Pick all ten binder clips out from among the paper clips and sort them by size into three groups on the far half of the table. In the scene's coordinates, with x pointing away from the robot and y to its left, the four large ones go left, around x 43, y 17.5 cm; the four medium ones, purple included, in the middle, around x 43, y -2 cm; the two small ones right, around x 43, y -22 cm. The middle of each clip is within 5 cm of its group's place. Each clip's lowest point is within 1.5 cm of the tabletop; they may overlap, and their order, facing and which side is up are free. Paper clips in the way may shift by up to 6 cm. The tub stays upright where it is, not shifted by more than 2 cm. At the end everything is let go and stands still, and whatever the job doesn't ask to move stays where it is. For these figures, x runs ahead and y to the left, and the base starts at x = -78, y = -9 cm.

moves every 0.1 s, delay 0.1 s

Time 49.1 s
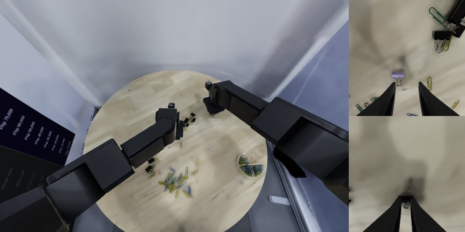C561 R542655344499600499596502528015e583576285 L494650312503600499600497493034e434592266

R499499503500500499510 L487500507502500504500
R498499502 L489500505501499503500
R498499502 L492501502
R498499503 L494501502
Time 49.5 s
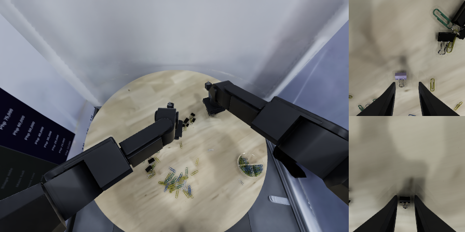C561 R542655344499600499596501528025e582575285 L492650313501600500600499492034e433591268

R497496502 L496500502
R497494501
R497488500
R497482501 Le496493510
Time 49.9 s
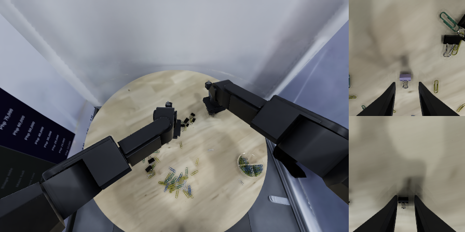C561 R542654344500600499596500527025e582575286 L491650313501600500600499493034e432590269

R493475502502504501507 Le495491512
R495472502502511500507 L497498503
R488474502502521500500 L501498500
R478478500502529501500 L503499498
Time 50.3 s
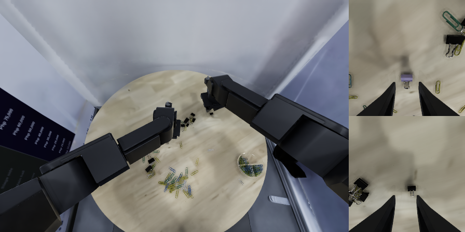C561 R539646344502600499599499514031e581575286 L490650313500600500600500493034e431588271

R463488497501534503500 L503500498e497492510
R449494495501536504500e453510505 L502500498e496491512
R455503491499535503500e451509503 L498498502
R470507492498533501500 L499498502
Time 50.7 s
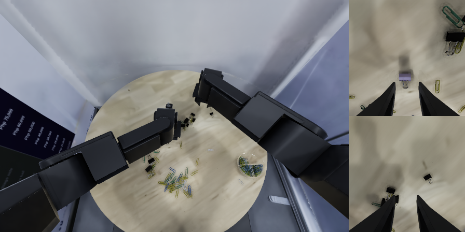C561 R527640345501600502593500463032e570577287 L490651312500600499600500493034e431587273

R484508496499526501500
R487511493497517502500
R495517492497509501500 Le496491511
R499521492497503500500 Le496490512
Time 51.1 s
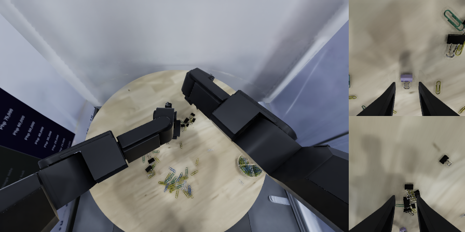C561 R520642346500600503577502437032e557579287 L490651313500600499600499494034e431587274

R500521491497501501500 L499497502
R500519491497501501500 L501500498
R499514492 L501501497
R498511493 L501501496
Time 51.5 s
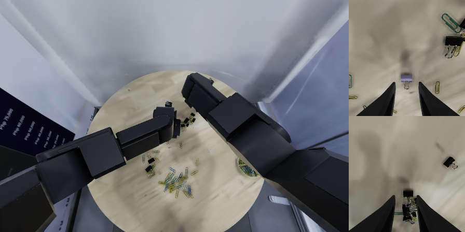C561 R521647345501600502577501436032e554581286 L490650314500600500600500493034e430585277

R498508494 L500501498e498495506
R498506494 Le498495506
R498504494 L498498503
R497504494 L499497503
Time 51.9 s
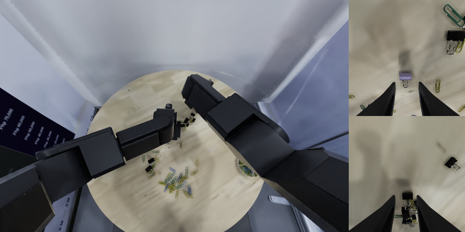C561 R521649345501600501576500436032e553581286 L490651312500600498600500493034e430584277

R497504495
R497504495
R498503495
R500502496
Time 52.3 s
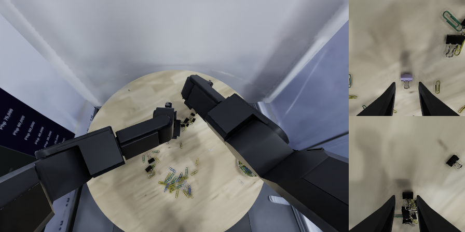C561 R520649344500600501576500435032e553581286 L490650313500600499600500494034e429584278

hold
hold
R500498501
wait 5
R500501500 L500502501
R499504499 L500504502
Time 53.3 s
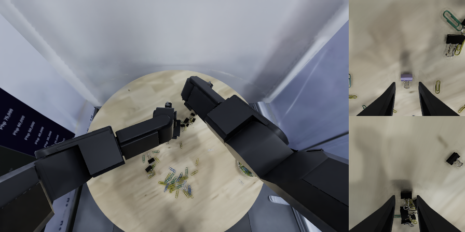C561 R520650344500600500576500435032e553581285 L490650313500600499600500494034e429583278

R499507498 L499507502
R498509496 L499508501
R497510495 L499510499
R497510495 L501510498
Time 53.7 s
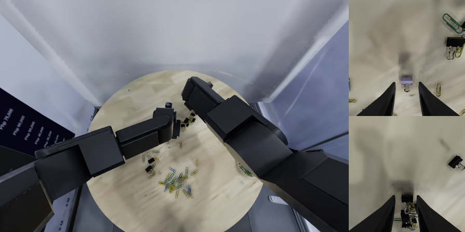C561 R520652344500600501576501435032e552582285 L490652314500600501600500492034e429583278

R498509496 L501510497
R498507496 L502508496
R499504497 L504506495
R498502497 L505505494e504500501
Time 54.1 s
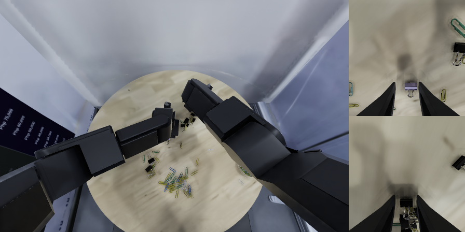C561 R520654344500600501576501435032e551582285 L488653315499600501600501493034e429583278

R497501498499500500478 L505505494498500499475
R497501498500500500478 L503504496499501500475
R497501498500500500489 L502502499500500500487
R498501498499500500494e501497503 L502503498499499500493
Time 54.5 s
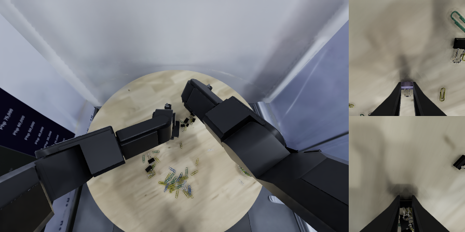C561 R520654344500600501576501435017e551582285 L489654314501600500600499493017e430584278

R499501498499500500494e502497503 L502502498499499500493
R503500500500499498494 L502502499500500500493
R506500501 L501501499
R505501501 L501501499
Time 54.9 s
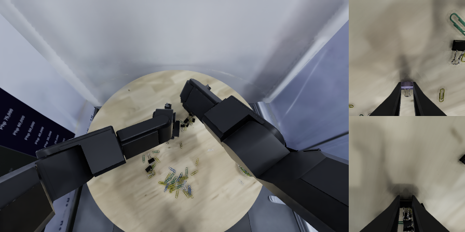C561 R518654343499600500576501435017e551581285 L490654314501600500600499493017e430584278

R504499500 L501499499
R504497500 L501497499
R503490501 L501490499
R501483502 L502484499
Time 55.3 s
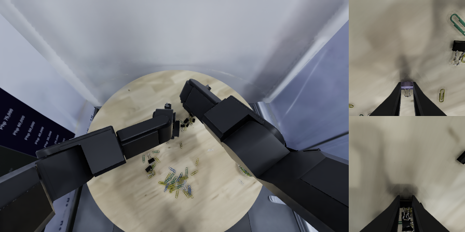C561 R518654342500600499576499435017e551581285 L489654314500600500600500494017e430583278

R502478506503499500490 L502479500
R504476507503499500490 L503473504
R505484506503500500504 L499480506
R504491507503500500500 L496489504e493491507
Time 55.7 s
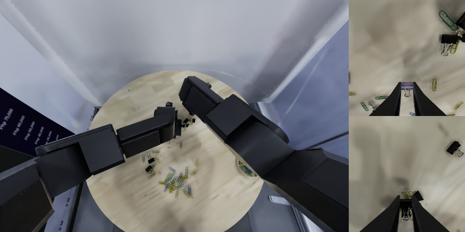C561 R518648341499600498576499435017e553581286 L491649313501600499600499494017e430582280

R503495505 L495495501e494494505
R503495505 L495495502
R503496504502500500490 L496494504
R503496504 L496494504
